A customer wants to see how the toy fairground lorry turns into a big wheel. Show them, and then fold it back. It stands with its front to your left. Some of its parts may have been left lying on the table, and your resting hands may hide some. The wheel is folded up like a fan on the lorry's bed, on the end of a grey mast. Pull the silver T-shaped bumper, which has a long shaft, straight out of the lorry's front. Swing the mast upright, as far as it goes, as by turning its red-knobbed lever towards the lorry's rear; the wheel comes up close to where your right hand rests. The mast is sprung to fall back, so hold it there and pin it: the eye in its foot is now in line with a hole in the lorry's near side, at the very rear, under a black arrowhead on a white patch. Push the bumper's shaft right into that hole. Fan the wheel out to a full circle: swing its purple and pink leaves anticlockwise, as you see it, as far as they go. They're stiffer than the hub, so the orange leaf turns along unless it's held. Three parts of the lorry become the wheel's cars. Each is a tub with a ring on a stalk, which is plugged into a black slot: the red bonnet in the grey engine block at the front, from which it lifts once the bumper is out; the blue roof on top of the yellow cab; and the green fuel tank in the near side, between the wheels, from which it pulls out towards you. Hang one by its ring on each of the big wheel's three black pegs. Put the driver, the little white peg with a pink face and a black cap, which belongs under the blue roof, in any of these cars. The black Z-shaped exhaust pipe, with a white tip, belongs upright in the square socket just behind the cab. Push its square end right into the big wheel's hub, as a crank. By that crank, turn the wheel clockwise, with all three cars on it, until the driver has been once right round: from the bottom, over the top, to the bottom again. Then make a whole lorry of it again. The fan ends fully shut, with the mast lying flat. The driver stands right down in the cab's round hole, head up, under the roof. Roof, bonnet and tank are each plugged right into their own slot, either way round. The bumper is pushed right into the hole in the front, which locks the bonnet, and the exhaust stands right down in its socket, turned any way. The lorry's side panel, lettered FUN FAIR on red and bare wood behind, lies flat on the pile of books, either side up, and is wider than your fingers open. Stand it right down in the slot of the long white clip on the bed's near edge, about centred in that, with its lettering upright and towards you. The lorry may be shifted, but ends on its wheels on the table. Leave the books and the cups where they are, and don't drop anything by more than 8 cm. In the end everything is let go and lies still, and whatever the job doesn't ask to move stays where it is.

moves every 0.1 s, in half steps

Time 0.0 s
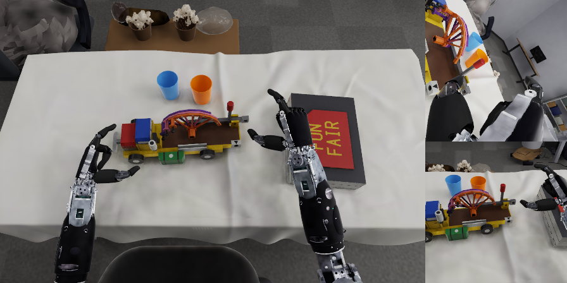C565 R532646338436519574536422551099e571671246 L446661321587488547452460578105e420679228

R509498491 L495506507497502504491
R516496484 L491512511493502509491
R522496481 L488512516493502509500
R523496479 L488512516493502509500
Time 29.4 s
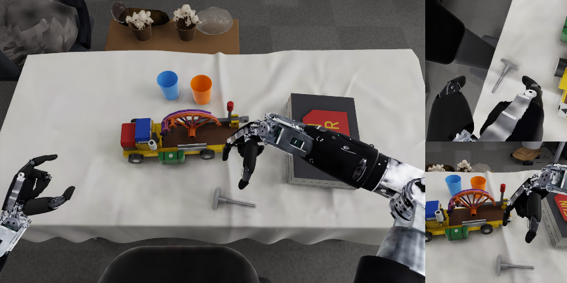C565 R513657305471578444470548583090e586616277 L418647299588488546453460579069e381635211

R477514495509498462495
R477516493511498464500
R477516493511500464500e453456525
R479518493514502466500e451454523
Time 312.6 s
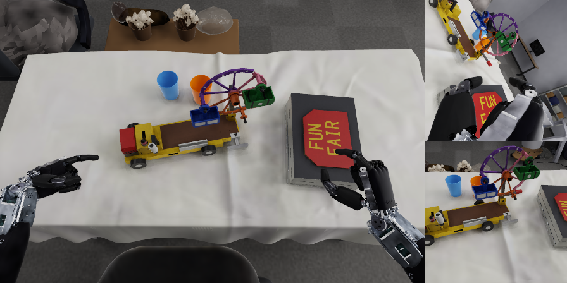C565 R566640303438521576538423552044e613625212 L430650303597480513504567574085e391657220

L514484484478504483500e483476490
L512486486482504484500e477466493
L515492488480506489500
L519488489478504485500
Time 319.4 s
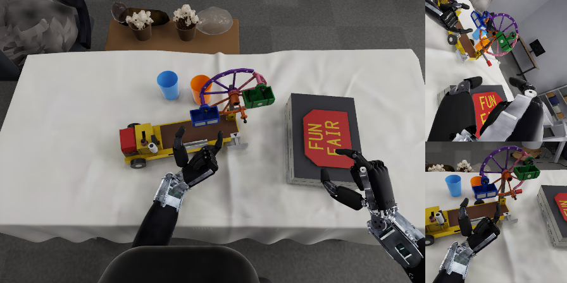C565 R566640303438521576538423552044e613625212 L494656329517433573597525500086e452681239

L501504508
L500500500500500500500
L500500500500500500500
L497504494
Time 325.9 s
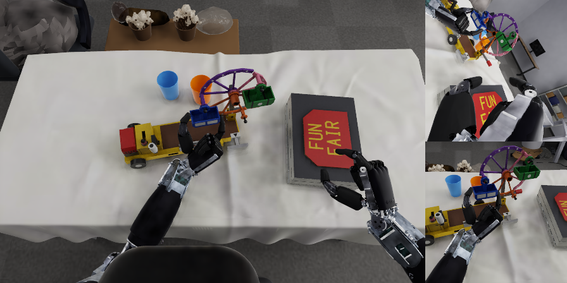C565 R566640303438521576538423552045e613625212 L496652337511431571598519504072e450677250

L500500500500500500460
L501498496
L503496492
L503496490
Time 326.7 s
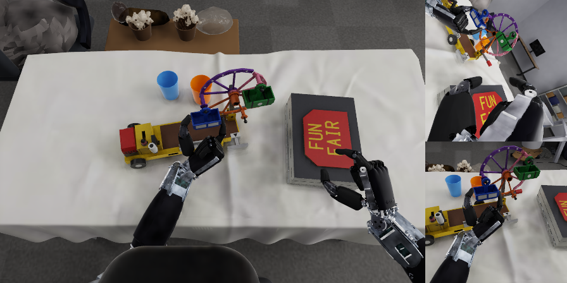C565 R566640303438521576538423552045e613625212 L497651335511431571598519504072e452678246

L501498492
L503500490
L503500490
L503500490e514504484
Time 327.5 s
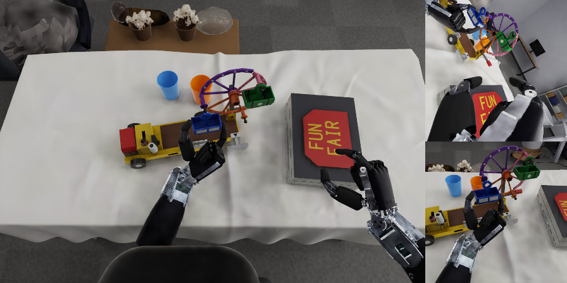C565 R566640303438521576538423552045e613625212 L497651332511431571598519504072e454680242

hold
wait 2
L495490495
L488480489500498502490
L486478488501496504490
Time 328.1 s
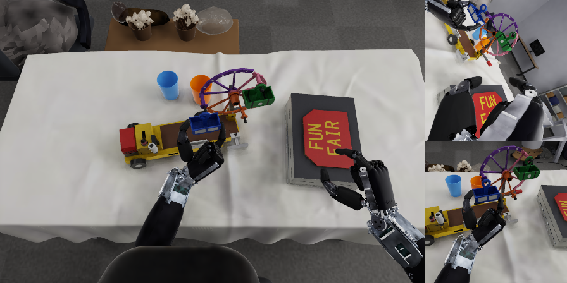C565 R566640303438521576538423552045e613625212 L496648330511431571598520505072e454680241

L486478488
L489482491
L488484489503496506490
L486484486503494510490e504504483
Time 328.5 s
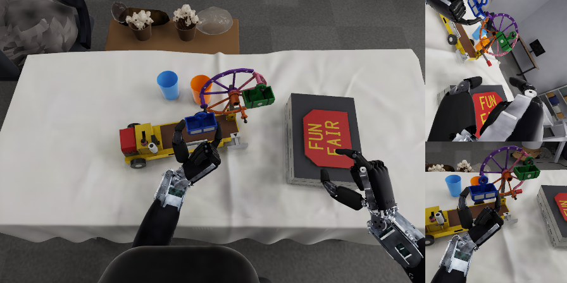C565 R566640303438521576538423552045e613625212 L494645328512430571597524507072e453681239

L484482484503496510490e504504481
L484482484503496510490
L484482484503494510490
L485482482503494510490
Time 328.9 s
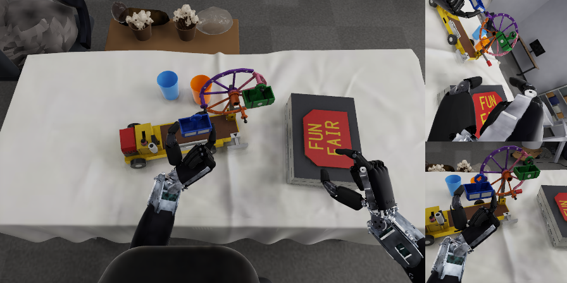C565 R566640303438521576538423552045e613625212 L491641325514430570595531511072e452682236

L490488487503496508490
L487488490505498509490
L482484488506498515490
L480482487506496517490
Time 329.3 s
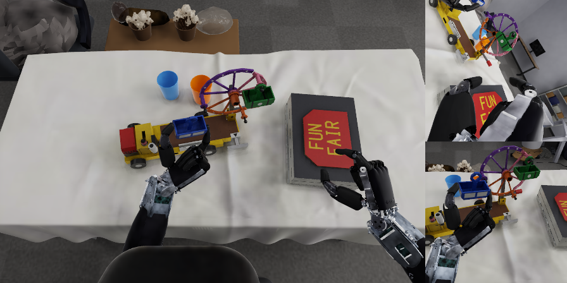C565 R566640303438521576538423552045e613625212 L488637322519429568591538515072e449682236

L482482486508496515490
L487488492506498511490
L485488494506498513490
L481484492509498519490
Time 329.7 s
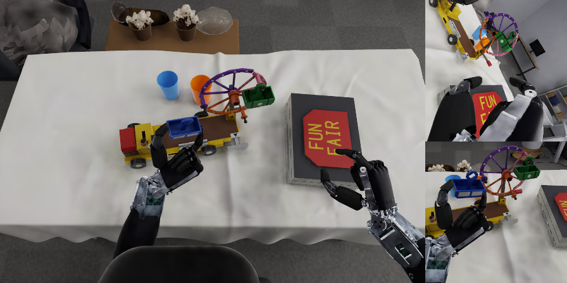C565 R566640303438521576538423552045e613625212 L485635320526428565586547518072e445682236

L477482491511498523490
L483488494508498515490
L483488496510498517490
L479486497513500524490
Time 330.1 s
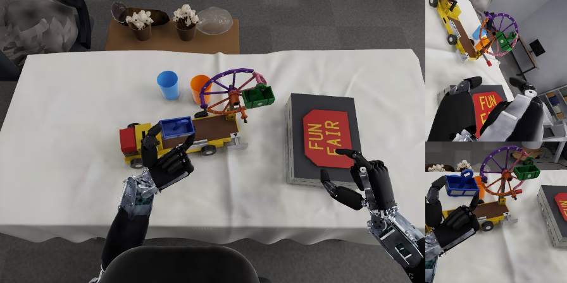C565 R566640303438521576538423552045e613625212 L481632319535428560579557523072e439682237

L480486499513500520490
L480488501513500524490
L476488501516500532490e434480523
L482490500513500520490e444482518
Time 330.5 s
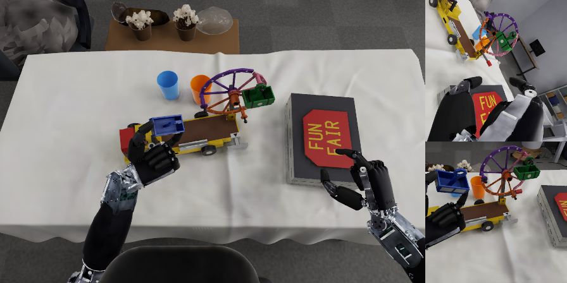C565 R566640303438521576538423552045e613625212 L477630319548430553567568529072e429679240

L484492502513502520490
L480492503516502528490
L473494508519500534490
L475496509519502534490
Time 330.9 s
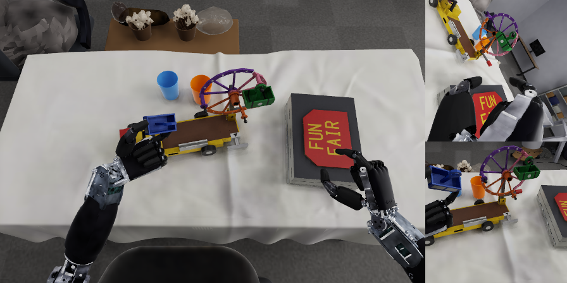C565 R566640303438521576538423552045e613625212 L473629320563436544553577536072e420675244

L475496511519502534490e436460523
L477496511521502534490e434454521
L479500511521502536490
L479502511521502534490
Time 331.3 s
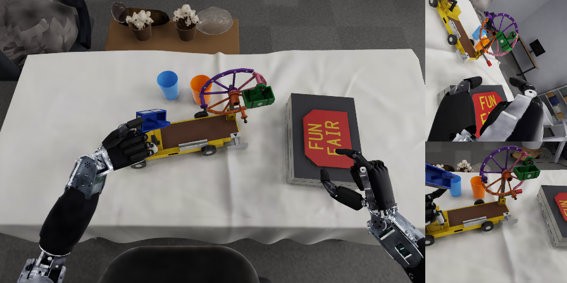C565 R566640303438521576538423552045e613625212 L468629322578448534534581548072e409667247

L480502513521502534490
L480502513519500534490e448446515
L480504513520500532490e443438514
L480506515521502534490
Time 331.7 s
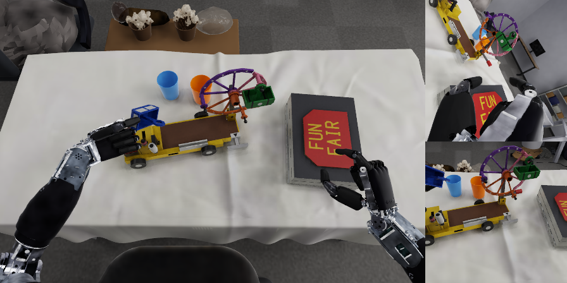C565 R566640303438521576538423552045e613625212 L464630324589463527515579560072e400657250

L482508515519502534490
L484508514521502534490e467446510
L484510512521502534490e463438511
L482508515521500534490
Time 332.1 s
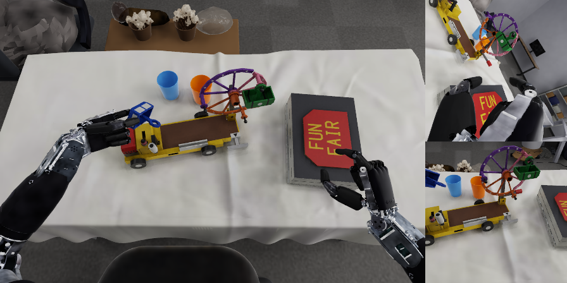C565 R566640303438521576538423552045e613625212 L461632327596483521497570571072e394648252

L484510514520500532490
L486512514518500532490e481450509
L485514512519500534490e479446509
L484514512521500536490
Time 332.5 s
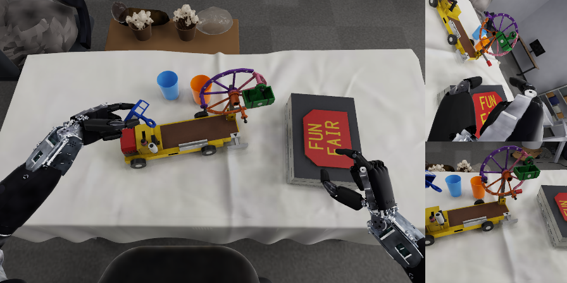C565 R566640303438521576538423552045e613625212 L458635330598504520481557580072e391639254

L488516514520502532490
L488516514520502532490
L489518512521500534490e493464507
L489518512520500532490e493466505
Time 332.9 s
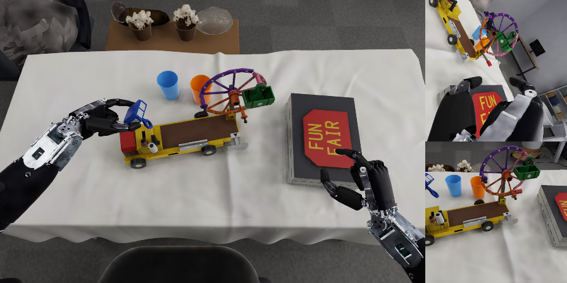C565 R566640303438521576538423552045e613625212 L456640332595524521471538588072e390634255

L489520512519500534490
L491522509519500534490
L493524507518500532490
L495524507516500530490
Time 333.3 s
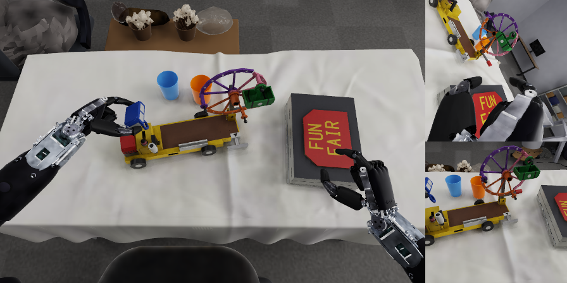C565 R566640303438521576538423552045e613625212 L455645334587543526464517592072e390630256

L497514504511500519490
L498512502508500517490
L496518503511500521490
L498518502511500521490
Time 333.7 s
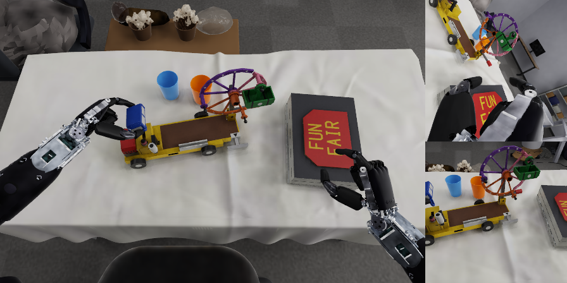C565 R566640303438521576538423552045e613625212 L454649335580553529462505593071e390629257

L498510500506500513490
L500508500506500511490e499484504
L500512500506500513490e501484504
L500510500506500513490
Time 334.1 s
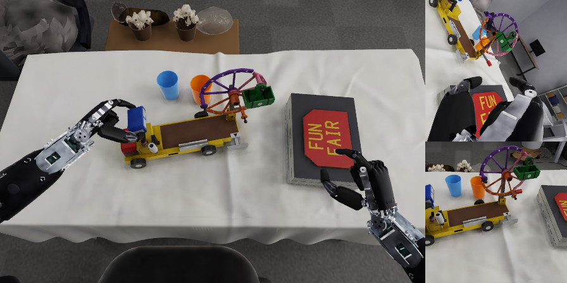C565 R566640303438521576538423552045e613625212 L454651335574559532462497593071e390627258

L498510500506500511490
L500510500506500511490
L500510500503500510490
L502508500503500508490
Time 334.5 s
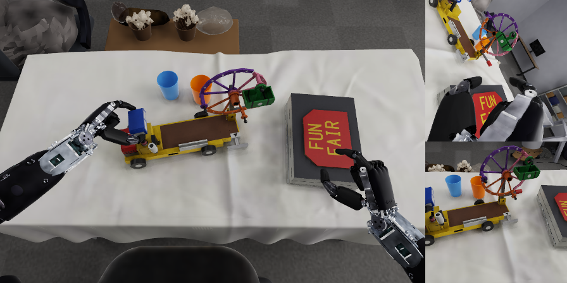C565 R566640303438521576538423552045e613625212 L454654335570563534463491592071e390627258

L502508500503500508490
L502508498503500508490
L500508498503500508490
L502508500503500508490
